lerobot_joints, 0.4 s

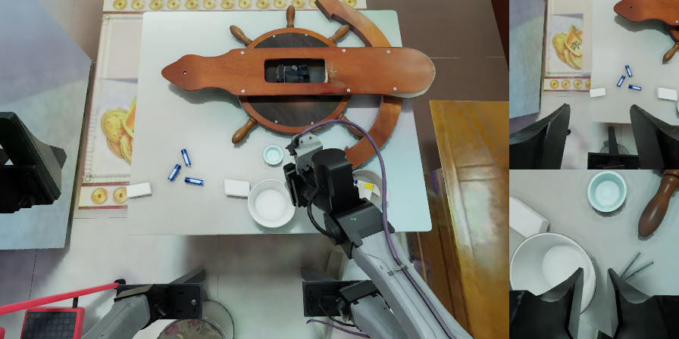R joints 19 71 40 -18 -10 0, 277 -99 91, 54 38 -75, 43 -89 -14, 26. L joints 11 79 129 -88 6 10, 251 270 434, 79 6 -61, 2 -100 -8, 63. Camera 148 -1 768, 23 -1 -97, -1 -100 1
{"right_j1.pos": 19.4, "right_j2.pos": 71.3, "right_j3.pos": 39.6, "right_j4.pos": -17.9, "right_j5.pos": -10.3, "right_j6.pos": 0.3, "right_grip.pos": 30, "left_j1.pos": 11.3, "left_j2.pos": 79.2, "left_j3.pos": 129.4, "left_j4.pos": -87.7, "left_j5.pos": 5.7, "left_j6.pos": 9.9, "left_grip.pos": 73}

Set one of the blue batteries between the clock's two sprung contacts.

{"right_j1.pos": 29.5, "right_j2.pos": 79.9, "right_j3.pos": 47.6, "right_j4.pos": -15.1, "right_j5.pos": -10.5, "right_j6.pos": -3.5, "right_grip.pos": 30, "left_j1.pos": 11.3, "left_j2.pos": 79.2, "left_j3.pos": 129.4, "left_j4.pos": -87.7, "left_j5.pos": 5.7, "left_j6.pos": 9.9, "left_grip.pos": 73}
